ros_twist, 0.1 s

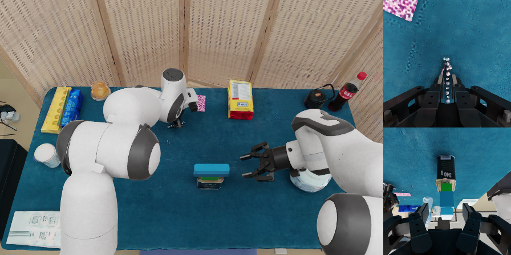R 388 -152 173, -5 82 -57, -100 -6 1, 54. L 631 110 26, 1 0 -100, -93 -36 -1, 11. Camera 7 41 1109, 49 0 -87, 4 -100 2

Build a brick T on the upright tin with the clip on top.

right_twist: {linear: {x: 0.000, y: 0.000, z: 0.000}, angular: {x: 0.00, y: 0.00, z: 0.00}}
right_gripper: {position: 0.054}
left_twist: {linear: {x: -0.041, y: -0.026, z: 0.196}, angular: {x: 0.00, y: 0.00, z: 0.00}}
left_gripper: {position: 0.000}
